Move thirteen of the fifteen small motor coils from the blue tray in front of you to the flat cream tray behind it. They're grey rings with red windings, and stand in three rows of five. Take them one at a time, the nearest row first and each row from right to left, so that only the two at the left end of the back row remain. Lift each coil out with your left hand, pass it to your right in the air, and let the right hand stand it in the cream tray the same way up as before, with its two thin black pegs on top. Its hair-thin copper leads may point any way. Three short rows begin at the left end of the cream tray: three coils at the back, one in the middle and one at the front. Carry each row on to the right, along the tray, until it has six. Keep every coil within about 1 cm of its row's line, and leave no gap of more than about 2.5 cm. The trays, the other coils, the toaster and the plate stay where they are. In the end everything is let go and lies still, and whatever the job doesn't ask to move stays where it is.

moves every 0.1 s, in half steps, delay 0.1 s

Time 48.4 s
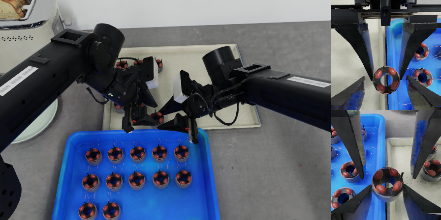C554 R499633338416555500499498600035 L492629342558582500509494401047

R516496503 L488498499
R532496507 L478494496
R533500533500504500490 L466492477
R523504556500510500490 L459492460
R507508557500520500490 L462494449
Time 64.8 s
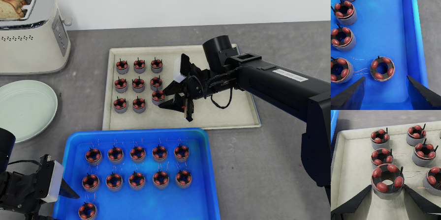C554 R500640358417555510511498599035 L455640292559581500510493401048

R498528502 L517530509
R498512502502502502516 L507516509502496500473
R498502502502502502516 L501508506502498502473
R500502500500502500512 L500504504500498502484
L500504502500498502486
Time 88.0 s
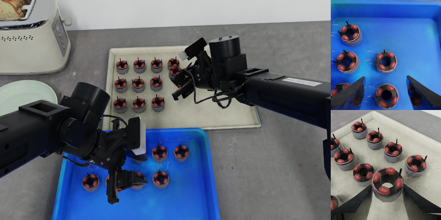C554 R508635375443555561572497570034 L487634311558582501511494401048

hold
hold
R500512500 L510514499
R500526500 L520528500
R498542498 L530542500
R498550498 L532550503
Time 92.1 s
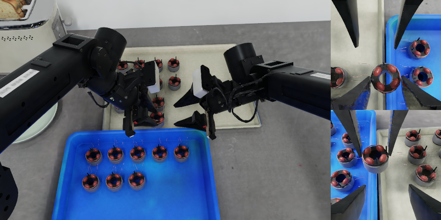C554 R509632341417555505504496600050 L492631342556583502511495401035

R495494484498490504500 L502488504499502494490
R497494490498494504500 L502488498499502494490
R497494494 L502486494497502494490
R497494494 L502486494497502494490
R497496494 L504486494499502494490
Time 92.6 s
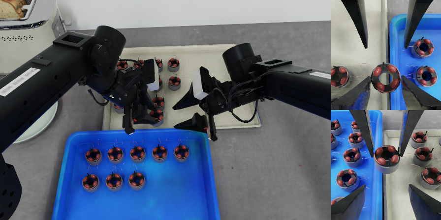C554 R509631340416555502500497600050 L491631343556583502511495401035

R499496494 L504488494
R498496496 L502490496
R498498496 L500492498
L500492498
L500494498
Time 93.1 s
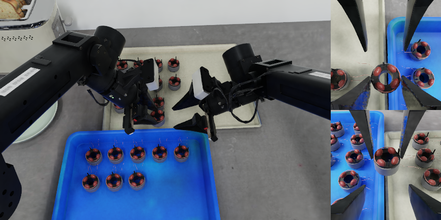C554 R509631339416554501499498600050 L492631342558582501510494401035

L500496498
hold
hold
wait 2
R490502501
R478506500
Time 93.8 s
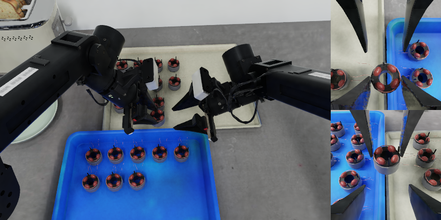C554 R508631339415553500499498600050 L492630342558582501510494401035

R466508497
R462512499
R470512503
R477510506
R491508507500504496471
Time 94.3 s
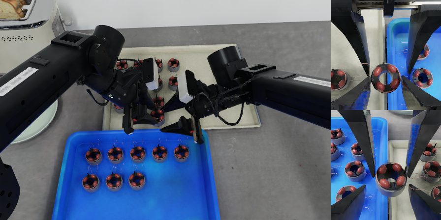C554 R501632338415552499497497600050 L492630342558582501510494401035

R498506506500504496471
R502508504498502496483
R502508502498502498486
R502508502498502498486
R502508502498502498486
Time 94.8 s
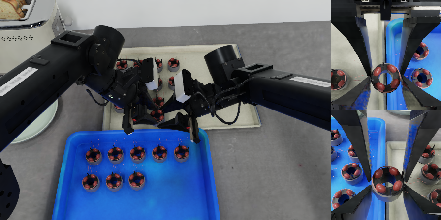C554 R500632338415553500498496600035 L492630342558581500510493401035

R502506500
R502506500
R504506500 L500500502500500502514
R502506500 L500500502500500502514
R502506500 L498502502500500502510
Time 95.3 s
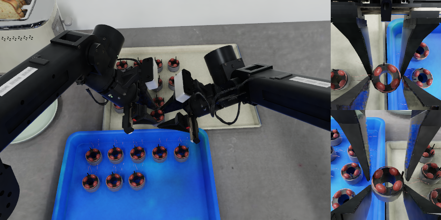C554 R500633338416554501499497600035 L492629342558581501510494401042

R498494502 L496510496
R498490502 L498510496
R498490502 L498508498
R498490502 L498506498
R498492502
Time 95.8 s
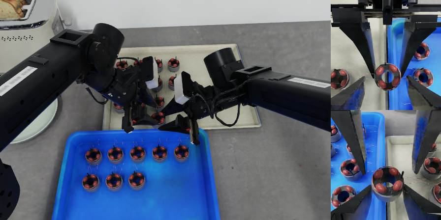C554 R500634338416555501499498600035 L491629342558582501510494401047

R498494500
R512494503 L485496493
R524494504 L469490485
R530496521 L461492465
R529500533500502500490 L460494449
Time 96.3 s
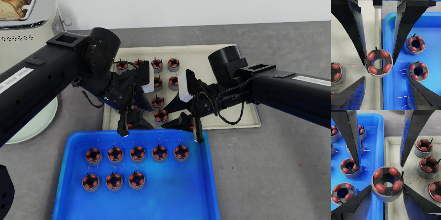C554 R502632340416554501499497600035 L488630339557582499510492401047

R529506537498504500490 L469500441
R525516536496506498490 L475504442
R521514540496508498490 L475504440504500496500
R517514540496508498490 L479504442504498496500
R514512527496508498490 L485500463504498496500
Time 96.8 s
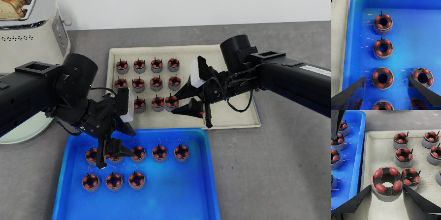C554 R508632350415553505503495600035 L480633323556583499511492401047

R512514521496506498490 L490498471504500494500
R508514523496506498490 L490498471
R510514521496506498490 L490498471
R511514517494506498490 L494496477
R509512513496506498490 L496494482
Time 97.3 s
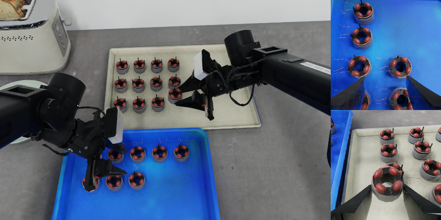C554 R510633355416553509507495600035 L476635315557582500511492401047

R505512508496504498490 L499492488
R505512508 L499492490
R505512508496504498490 L499494488
R507514509496504498490 L497494488
R505512510496504498490 L497492488
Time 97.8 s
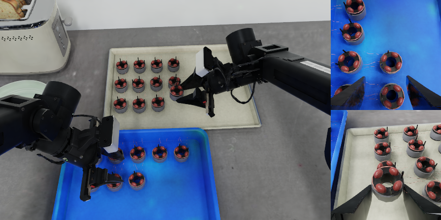C554 R511633358416553510509496600035 L475636311557582500511493401047

R505512508496504498490 L499492490
R506512504496504498490 L502492494
R504512500 L504492498
R502512500 L504490500
R502510500 L504490500
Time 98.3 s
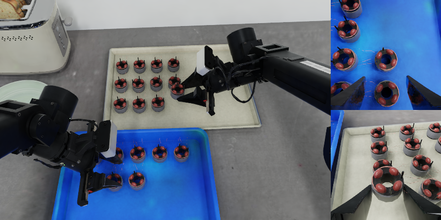C554 R511634359416553511510496599035 L474636310557582500511493401047

R502510502 L504490500
R502508502 L502492500
R502506500 L500496500
hold
hold
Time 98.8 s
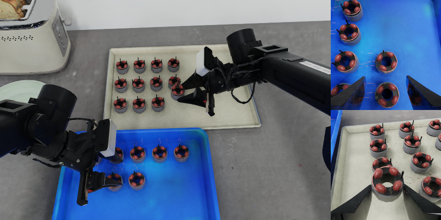C554 R512635359416553511511497599035 L474635310558581501511494401047

hold
R500516500 L510512499
R500530500 L520526500
R498544500 L530538500500498502500
R498548500 L534548501
R498538502 L526542504
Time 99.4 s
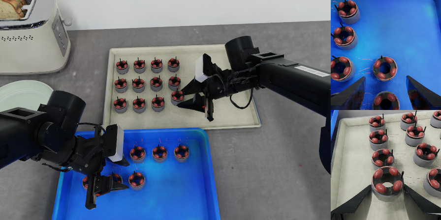C554 R512641359416554511511498599035 L478639309559581501510494401047

R498528502 L515534507
R498512502502500500516 L505520506500496502473
R498504502502500500516 L500512504500498502473
R498502500500500500512 L498508502500498504484
L498508500500498504486
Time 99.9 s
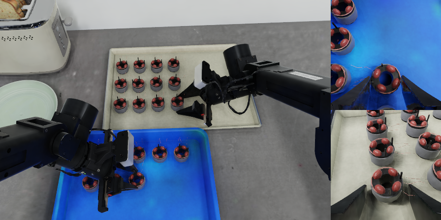C554 R511645359416554511511497599049 L481644310559581502511494401035

L498508500500498504486
L498508500500498504486
L498508500
L498506500
R500504500 L498506500
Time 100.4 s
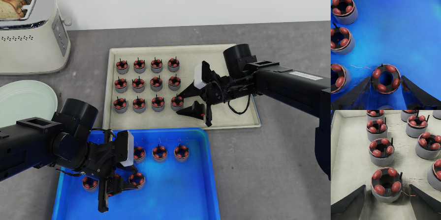C554 R511645359416553511511497599050 L481644310559581502511494401035

R504492500 L498490500
R510482499 L498472502
R519462494 L501438510
R525440492 L506406519
R514440477504494500500 L517422542500502494490
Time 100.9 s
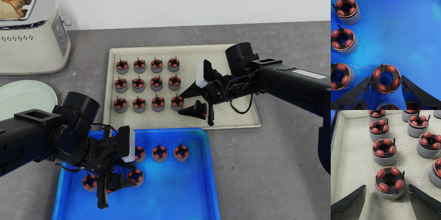C554 R513642358417554510512499599050 L481638311555583502512495401035

R501452460502490500500 L522458554497502494490
R492464449500488500500 L523480560494502496490
R484472449500488502500 L525484560497502494490
R482478454502490502500 L527482562499504494490
R483484460502492502500 L526486554499504494490
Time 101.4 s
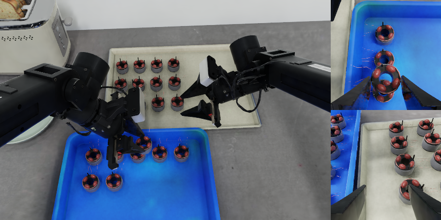C554 R513634349417555505506499600050 L486631327555583503512495401035

R488486475504494502500 L517488532497504494490
R492486481506496502500 L514488525497502494490
R491486483504496502500 L514486525499502494490
R489486483504496502500 L514488525499502494490
R491488485504496502500 L512488519497502494490
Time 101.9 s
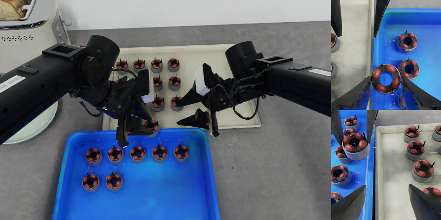C554 R510633343416555502502499600050 L489631336555583502512495401035

R495488490 L511490515497502494490
R497488494 L507490509499502494490
R497488494502496502500 L507488507499502494490
R495488492 L509488511499502492490
R495490490 L509488511499502492490
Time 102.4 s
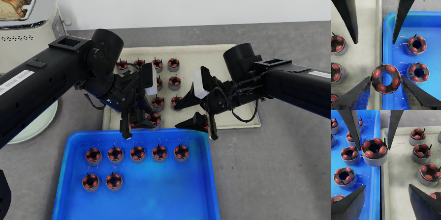C554 R509632341416555501501498600050 L490631340555584502512495401035

R495490488 L509490511499502494490
R497488494 L509488507499504494490
R496488498 L506488500499504494490
R498488500 L504490496497502494490
R498490500 L504490496499502492490
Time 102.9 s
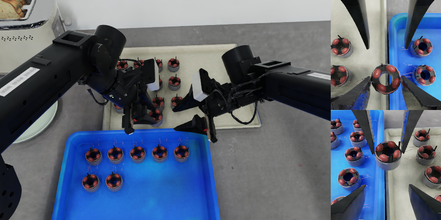C554 R509632339416555501500498600050 L491631343555584502511495401035

R498488500 L506490499499502492490
R500488500 L506488499499502492490
R500490500 L504488500500502494490
R500496500 L500496498
hold
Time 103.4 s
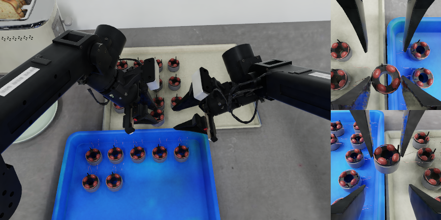C554 R509631339416554501499498600050 L492630342557582501510494401035

hold
hold
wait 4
R488504499
R476508498
R464510499
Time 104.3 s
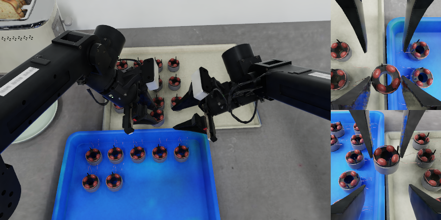C554 R508631339416554501499497600050 L492630342557582500510494401035

R458516499
R468514501
R476512502
R488510505500502496470
R496510506500502496470
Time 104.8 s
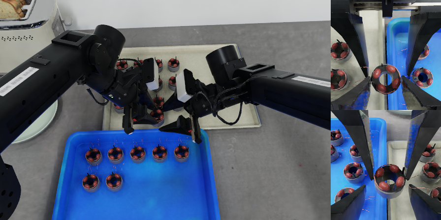C554 R500631338415553500498497600044 L492630342557582501510494401035

R500512502500502496483
R500512500500502498486
R500512502500502498486
R502510502498500496486
R502510500
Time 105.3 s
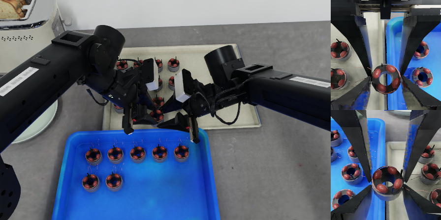C554 R499632338415553500498497600035 L491630342557582501510494401035

R502510500
R502510500 L502500500500500500514
R502508500 L502500500498500500514
R502506498 L500500500498500500510
R496490500 L498506498
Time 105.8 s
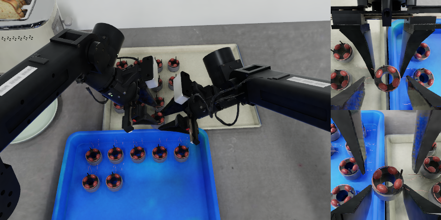C554 R500634338417556500499498600035 L492629343558581501510495401047

R494486501503498506490 L498510496
R496486502503498506490 L498508498
R496488500 L498508500
R498492498 L498506500
R500494500
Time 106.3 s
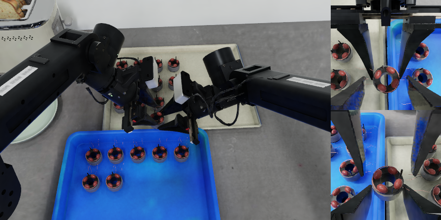C554 R500634338416555500499498600035 L492629342558581500510493401048

R514494505 L492496501
R527494510 L484492501
R539496535500508500490 L473492490
R539498557500516500490 L461490481
R526502544498512500490 L473488486
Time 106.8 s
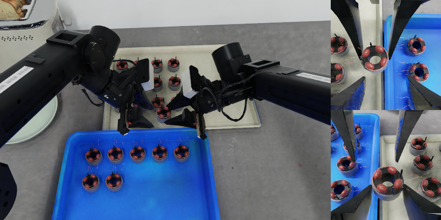C554 R504632343416553503501496600035 L488630340557582499510491401048

R522510548496520498490 L474492478506500499500
R521512560496528498490 L467498463
R519512558498528498490 L472496472
R523512564498530498490 L470496473506500499500
R522512570498532498490 L467502461
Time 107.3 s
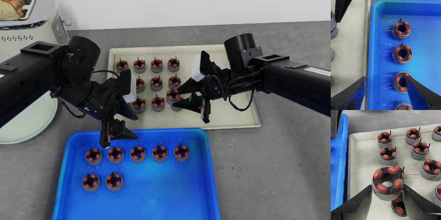C554 R509632354417553516517497598035 L480630333557582500512492401048

R521514560498528496490 L475498466
R525512564498530496490 L473498468506502497500
R524512572498534498490 L467502459504502496500
R523512560498530498490 L473498468
R525512564498532498490 L474498470
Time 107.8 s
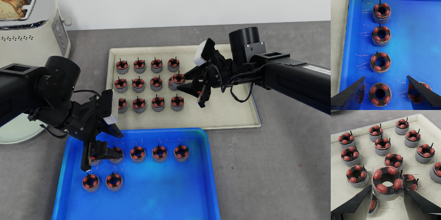C554 R512633367422553533538497593035 L473632323557582500512492401048

R526510572500534498490 L471500461504502496500
R525510562500530498490 L479498468
R525512558498528498490 L480496474
R521510558498528498490 L484496477506500497500
R523512556500528498490 L484496477
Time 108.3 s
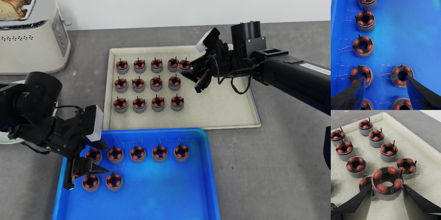C554 R515633380430554548555497583035 L467634315557582500512492401048

R519512538500520498490 L491496489
R517510534500518498490 L493496491
R515508533500516498490 L493496489
R515510531500516498490 L493494487
R516512525498516498490 L493492489
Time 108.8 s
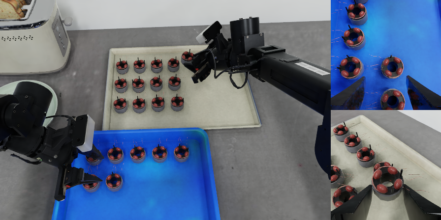C554 R517633387436553556564497576035 L464635311557582501512493401048

R516512525498514498490 L495494492
R514510525498514498490 L495494492
R514512523498514498490 L497494492
R516512521498514496490 L497494492
R515512517500510496490 L499494494
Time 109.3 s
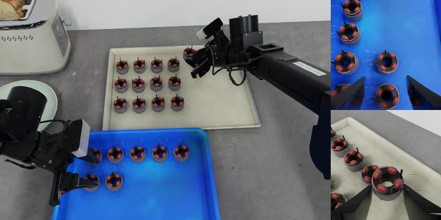C554 R518634391440554559569498572035 L462635309557582501512493401048

R511510511500508498490 L500492498
R509510509500506498490 L500492500
R509510509500506498490 L500492500
R509508509 L502492500
R509508509 L502492500
